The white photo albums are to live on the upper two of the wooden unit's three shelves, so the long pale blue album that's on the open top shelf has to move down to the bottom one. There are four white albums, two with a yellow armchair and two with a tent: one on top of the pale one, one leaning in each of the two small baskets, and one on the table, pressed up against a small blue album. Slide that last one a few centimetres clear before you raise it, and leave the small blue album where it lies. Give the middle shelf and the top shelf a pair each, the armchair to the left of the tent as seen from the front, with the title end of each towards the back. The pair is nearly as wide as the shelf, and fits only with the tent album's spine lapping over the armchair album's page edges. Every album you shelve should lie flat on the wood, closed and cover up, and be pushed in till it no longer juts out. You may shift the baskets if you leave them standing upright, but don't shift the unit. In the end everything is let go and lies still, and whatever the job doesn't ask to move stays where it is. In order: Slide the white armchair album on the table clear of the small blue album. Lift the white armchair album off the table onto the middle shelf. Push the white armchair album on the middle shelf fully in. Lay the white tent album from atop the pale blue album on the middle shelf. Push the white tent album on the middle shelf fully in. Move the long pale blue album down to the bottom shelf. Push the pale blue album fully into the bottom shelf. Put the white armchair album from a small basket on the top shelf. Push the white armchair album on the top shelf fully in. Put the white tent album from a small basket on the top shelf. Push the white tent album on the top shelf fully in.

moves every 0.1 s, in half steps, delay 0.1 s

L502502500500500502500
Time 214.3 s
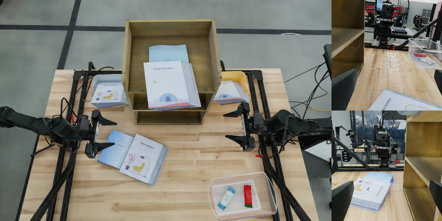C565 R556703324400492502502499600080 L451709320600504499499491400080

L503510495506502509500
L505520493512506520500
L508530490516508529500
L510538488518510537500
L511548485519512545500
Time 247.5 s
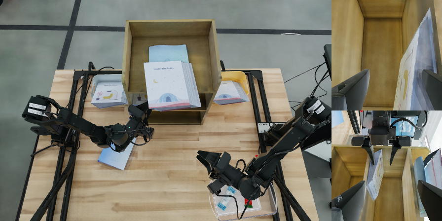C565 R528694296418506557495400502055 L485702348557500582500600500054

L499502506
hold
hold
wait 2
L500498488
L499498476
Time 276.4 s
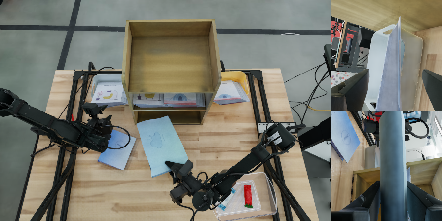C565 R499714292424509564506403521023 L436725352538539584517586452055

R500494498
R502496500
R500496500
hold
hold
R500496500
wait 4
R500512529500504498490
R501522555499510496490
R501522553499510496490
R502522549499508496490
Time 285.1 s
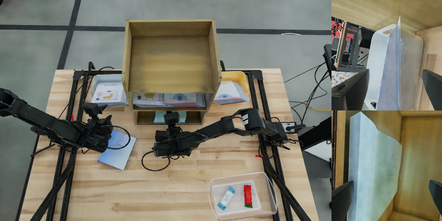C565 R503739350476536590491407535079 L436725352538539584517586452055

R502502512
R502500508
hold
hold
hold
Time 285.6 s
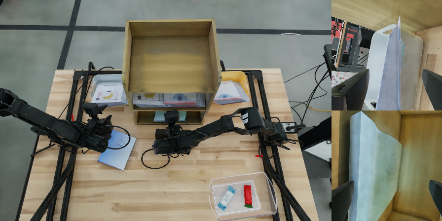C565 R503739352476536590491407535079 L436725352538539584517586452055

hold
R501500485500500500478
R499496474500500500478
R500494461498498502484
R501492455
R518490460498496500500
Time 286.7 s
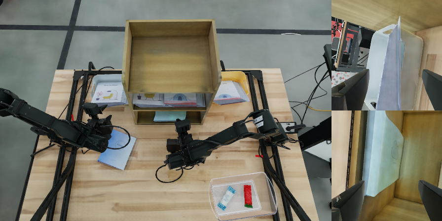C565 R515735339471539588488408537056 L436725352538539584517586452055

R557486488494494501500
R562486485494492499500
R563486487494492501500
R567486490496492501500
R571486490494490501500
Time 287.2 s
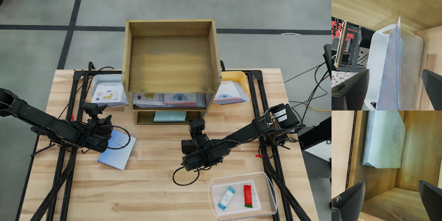C565 R529732337466542584486409540056 L436725352538539584517586452055

R571488496494490501500
R573488497494490501500
R553492499496494501500
R551490510496494501500
R561488518494494501500
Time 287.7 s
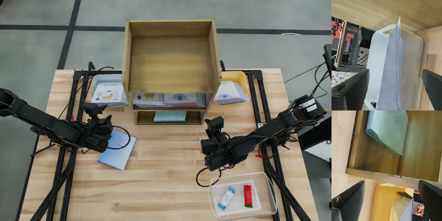C565 R545728336460545580484411543056 L436725352538539584517586452055

R550492516494496501500
R544492524495498503500
R552490532495496503500
R548490533
R548490533496498503500
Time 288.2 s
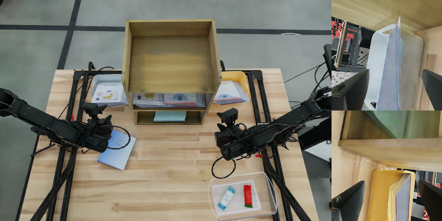C565 R558726343457548576484413546056 L436725352538539584517586452055

R550490537
R551492539496500503500
R536494527
R529498521498500502500
R526498517
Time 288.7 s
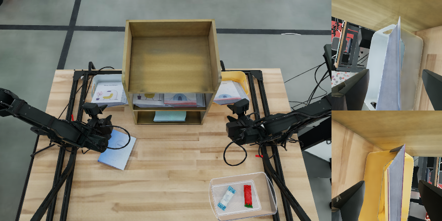C565 R569724351456550575486414549056 L436725352538539584517586452055

R526500517500500502500
R519498512
R517500511500500502500
R512500508
R509500506
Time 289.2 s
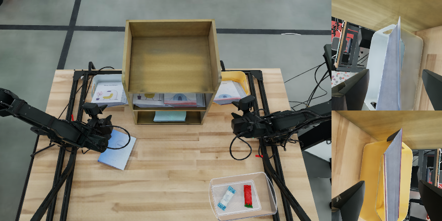C565 R574724354455549575487414549056 L436725352538539584517586452055

R507500505
R509500506
R509500506498500502500
R507498505
R505500503
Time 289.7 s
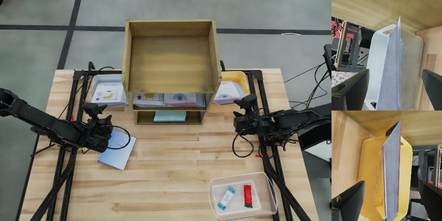C565 R576724356455549574488414549056 L436725352538539584517586452055

hold
hold
hold
hold
L502504512500498500500
L508508521502498500500
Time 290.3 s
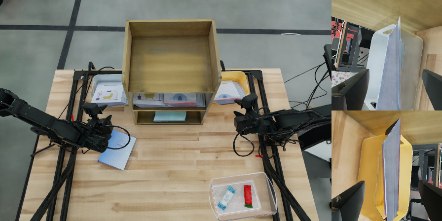C565 R576724356454549574488414549056 L436725353538539584517586452055

L510512527
L511512524502498498500
L511512524502498498500
L509512525504498497500
L509510525
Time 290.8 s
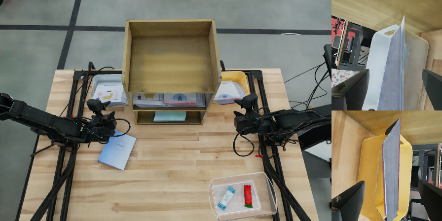C565 R576724356454549574488414549056 L439728358537537585519586454055

L511510524
L511510526
L511510526
L511510524
L508510521
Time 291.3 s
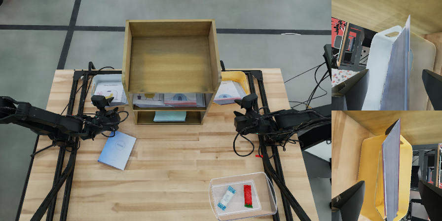C565 R576724356454549574488414549056 L442730365537537585519587454055

L506508517
L504506507500500500460
L500502502500500500460
L498502498500500502460
L500500500500500500476
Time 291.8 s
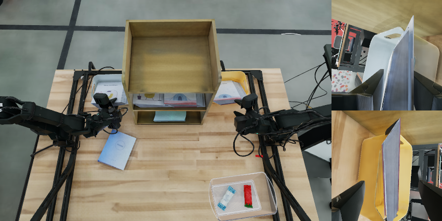C565 R576724356454549574488414549056 L443731367537537585519587454024

L498502500500500500477
L498502500500500500477
hold
hold
L499478494
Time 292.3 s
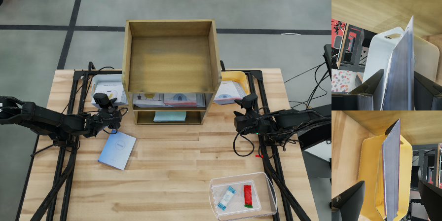C565 R576724356454549574488414549056 L443731367537537585519587454024

L500458488
L503440473515500501490
L500434461529498500490
L500432461532498498490
L501438465531498500490
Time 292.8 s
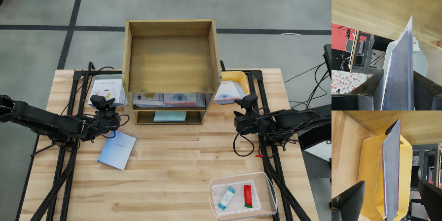C565 R576724356454549574488414549056 L443720361537527589517592465023

L501430477523502501490
L502418487515504503490
L501410496509504506490
L499406496509506504490
L496402499509506504490
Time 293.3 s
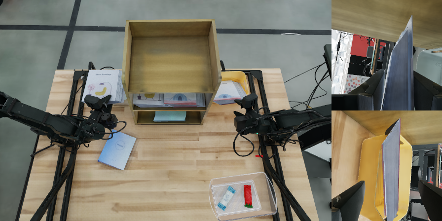C565 R576724356454549574488414549056 L444702357539514591514597479023

L493398497509506504490
L491396498507506503490
L489398498507506503490
L485394497509508504490
L483394497509510504490
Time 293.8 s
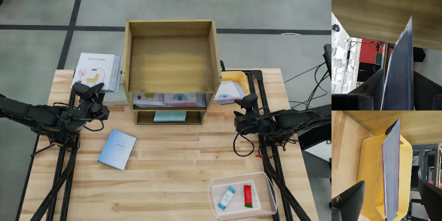C565 R576724356454549574488414549056 L442677356544509589509598485023

L485392495507510505490
L484390493507512505490
L496396489509514502490
L505400487509516502490
L520400480509522502490
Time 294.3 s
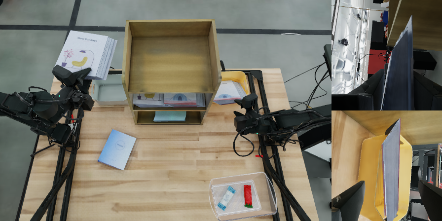C565 R576724356454549574488414549056 L439650354553505585505600491023

L530400476508524500490
L543402469511526502490
L548398466511528502490
L528434478506518501490
L511478492502508500490
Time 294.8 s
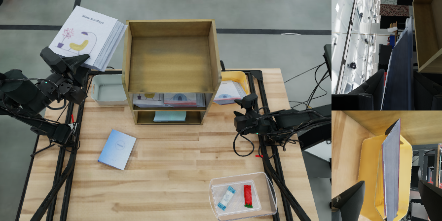C565 R576724356454549574488414549056 L448627348569500572501600498023

hold
L496496503
L496496501
L498496500
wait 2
L506500499500498498490
L529504494500494500490
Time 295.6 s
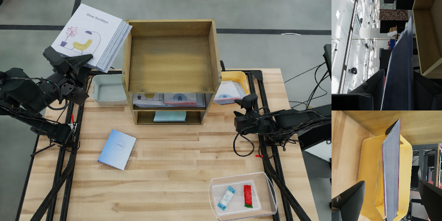C565 R576724356454549574488414549056 L450626347570500571500600499023

L559510490500490500490
L585520489500486500490
L605532485500484500490
L615550485500480500490
L616564487502478500490
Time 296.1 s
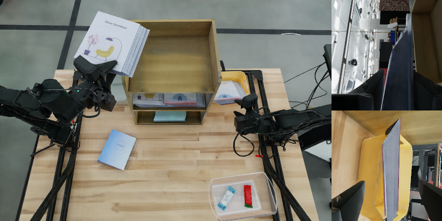C565 R576724356454549574488414549056 L469632344562500578501600499023

L609576494500476498490
L601588496500478500490
L585586497500480500490
L567580499500484498490
L549566502500488500490
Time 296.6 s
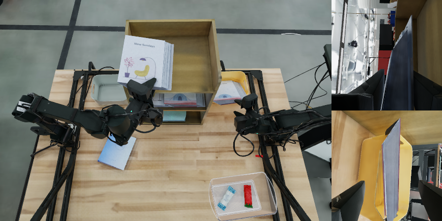C565 R576724356454549574488414550056 L493652343547499588502600500023

L527540503500492500490
L510516500
L502504500
hold
hold
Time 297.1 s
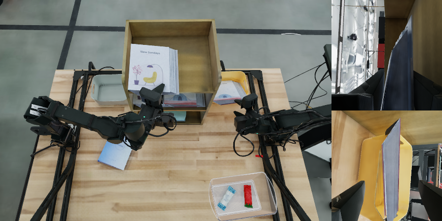C565 R576724356454549574488414549056 L498659343542499591502600500023

hold
L498512500
L492524502498502502490
L492532502
L494520501
L494522501500502502490
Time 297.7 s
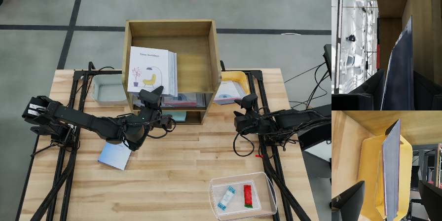C565 R576724356454549574488414549056 L497664344543500590500600500023

L492524500
L492524500
L492524500
L490524500
L494522499
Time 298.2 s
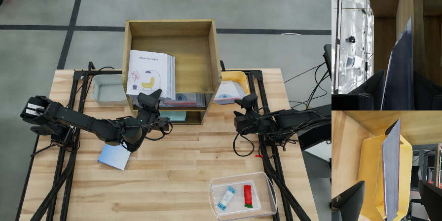C565 R576724356454549574488414549056 L495669344544500590500600500023

L498522500
L498512500
L500506500
L500504500498500502532
L498504500498500502532
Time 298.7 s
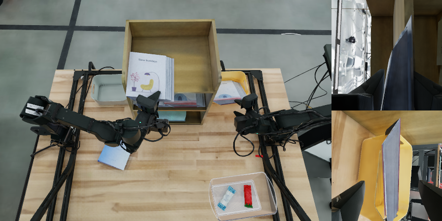C565 R576724356454549574488414549056 L494671343544500590500600500025

L500504488500504500528
L501502477500510498509
L502500469500514500500
L500502480500508500500
L500504480500508502500
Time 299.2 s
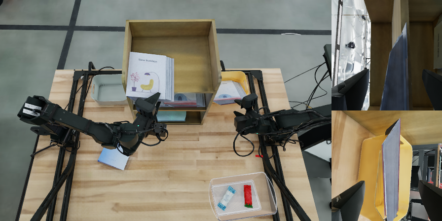C565 R576724356454549574488414549056 L494672339549501587500600500055

L499500476500510500500
L502502469500514500500
L502502479500510500500
L489492494
L478480502
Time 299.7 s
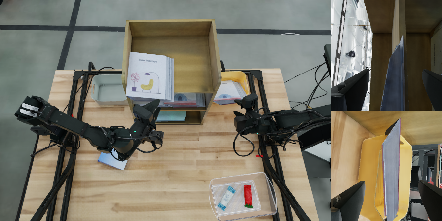C565 R576724356454549574488414549056 L494671334556500583501600499055

L472472504
L472472502
L472476502
L472476504
L482486514
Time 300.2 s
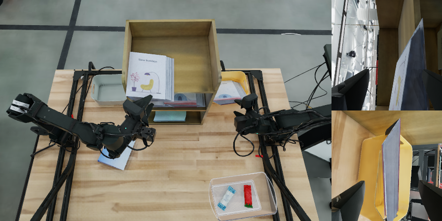C565 R576724356454549574488414549056 L488665334556500583501600499055

L493496524
L497502527
L500502520
L500502520
L498502521
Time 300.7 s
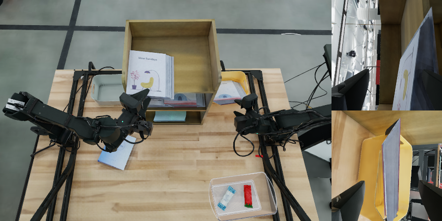C565 R576724356454549574488414549056 L486663339556500583501600499055

L500502518
L499502516
L499502515
L498502513
L500502510
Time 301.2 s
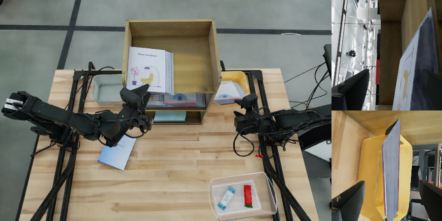C565 R576724356454549574488414549056 L486663343556500583501600499055

L500502508
L500502508
L500502510
L498502513
L500502512
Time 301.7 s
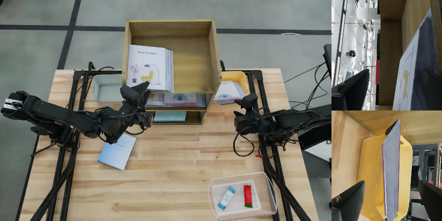C565 R576724356454549574488414549056 L486663345556500583500600499055

L500502510
L500502508
L498502511
L498502511
L500502510
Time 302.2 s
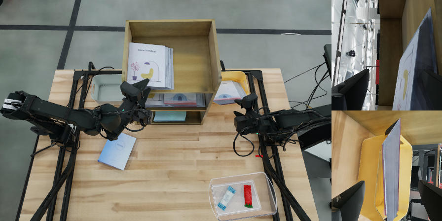C565 R576724356454549574488414549056 L486663348556500583500600499055

L499502506
hold
hold
hold
L502504500
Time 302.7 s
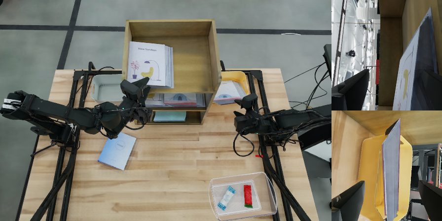C565 R576724356454549574488414549056 L486663349556501583500600499055

hold
hold
hold
L494490493500500502519
L489478486500500500519
